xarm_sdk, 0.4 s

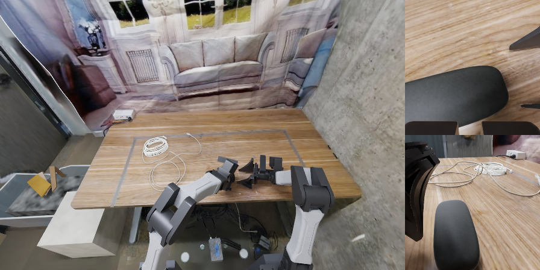R 417 -153 23, 29 94 -16, 96 -30 0, 74. L 362 -57 31, 54 -25 -80, -38 -93 3, 0. Camera -60 62 841, 70 -2 -71, -5 -100 -2
right.set_servo_cartesian([416.7, -152.6, 22.5, 179.9, -80.6, 72.9])
right.set_gripper_position(850)
left.set_servo_cartesian([362.0, -57.2, 30.8, 178.1, -36.6, -21.1])
left.set_gripper_position(0)

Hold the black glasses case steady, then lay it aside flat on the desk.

right.set_servo_cartesian([409.8, -147.5, 18.5, 186.6, -80.4, 66.7])
left.set_servo_cartesian([360.7, -54.2, 23.8, 178.8, -35.1, -21.5])
